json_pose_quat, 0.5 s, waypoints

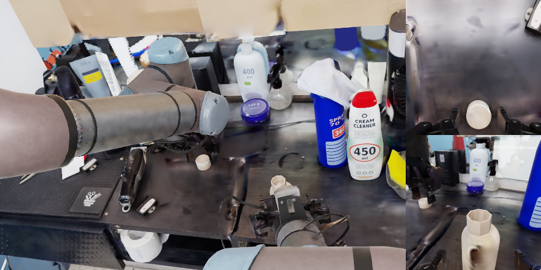R 613 196 46, 67 56 -50, 64 -77 0, 87. L 671 450 29, 0 0 -100, -25 97 0, 55. Camera 87 -176 844, 53 54 -66, 54 -81 -23
{"right": {"position": [0.613, 0.196, 0.046], "rotation": [0.172, -0.813, -0.295, -0.472], "gripper": 0.087}, "left": {"position": [0.671, 0.450, 0.029], "rotation": [0.001, 0.128, -0.992, 0.002], "gripper": 0.055}}

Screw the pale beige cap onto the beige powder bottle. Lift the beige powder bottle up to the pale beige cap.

{"right": {"position": [0.620, 0.202, 0.038], "rotation": [0.172, -0.815, -0.295, -0.469], "gripper": 0.047}, "left": {"position": [0.670, 0.450, 0.019], "rotation": [0.001, 0.131, -0.991, 0.002], "gripper": 0.015}}
